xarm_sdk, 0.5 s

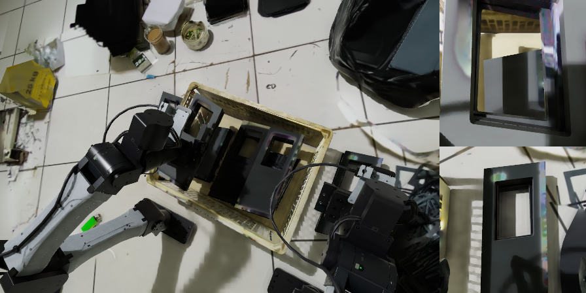R 271 -231 139, 48 0 -88, 1 -100 0, 97. L 252 171 185, 49 -2 -87, -3 -100 0, 84. Camera 198 -131 756, 11 36 -93, 39 -87 -29
right.set_servo_cartesian([270.6, -231.4, 139.4, 179.8, -28.9, 0.9])
right.set_gripper_position(841)
left.set_servo_cartesian([252.3, 171.4, 184.8, 179.9, -29.2, -1.5])
left.set_gripper_position(730)

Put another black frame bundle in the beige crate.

right.set_servo_cartesian([272.3, -232.5, 92.1, 180.1, -27.2, 0.6])
right.set_gripper_position(849)
left.set_servo_cartesian([248.7, 172.6, 133.5, 180.1, -27.8, -2.2])
left.set_gripper_position(377)
